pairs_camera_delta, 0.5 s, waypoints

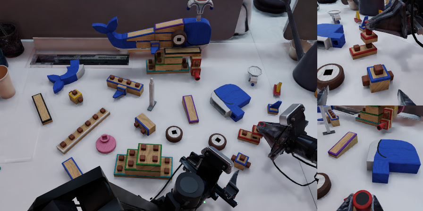R 297 61 778, -64 -38 67, 75 -50 44, 18. L 170 153 716, 69 -41 60, 71 56 -43, 72. Camera 707, 1 -64 -77

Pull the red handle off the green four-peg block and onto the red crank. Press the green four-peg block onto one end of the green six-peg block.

R: position x=+0 y=+7 z=+5 rotation rx=-0.1 ry=-0.1 rz=-0.1 grip=-16 | L: position x=+1 y=+0 z=+1 rotation rx=-0.3 ry=+0.0 rz=+0.2 grip=-1
